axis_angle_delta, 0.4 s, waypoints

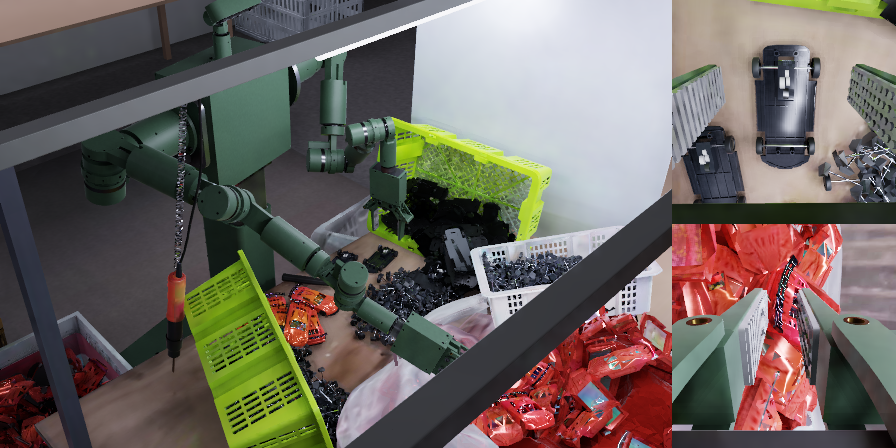R 898 -277 201, 95 10 -31, 31 2 95, 19. L 365 221 78, -1 8 -100, 100 1 0, 74. Camera 1213 -1298 1292, -46 68 -56, 83 56 0

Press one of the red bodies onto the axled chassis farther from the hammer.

right position: 0.1 -0.2 -0.2; rotation: 0.80 0.46 -0.38 0.2; gripper: 0.7
left position: 0.0 0.0 0.0; rotation: 0.70 -0.62 -0.35 0.4; gripper: 7.6
